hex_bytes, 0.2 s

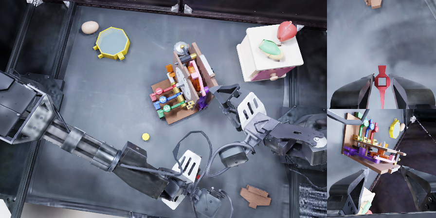R 128 493 139, -56 62 55, -49 -78 39, 67. L 79 653 -47, 47 88 -1, -46 24 -86, 22. Camera 718, -1 97 23, 100 1 0

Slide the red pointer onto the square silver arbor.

8008008008008008000017847887A68697919AED3C
